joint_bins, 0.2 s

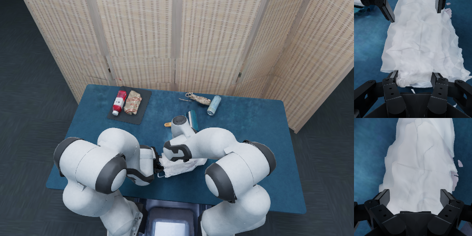R joints 17 5 16 -147 -2 142 49, 343 -23 89, -13 -8 -99, -85 -50 16, 85. L joints -47 -5 25 -169 -120 153 115, 291 88 65, 27 -57 -78, -91 -42 -1, 52. Camera -120 -18 1253, 52 4 -85, 10 -99 2

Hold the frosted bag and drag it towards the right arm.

128 130 128 128 127 130 129 255 129 128 128 128 128 128 128 34
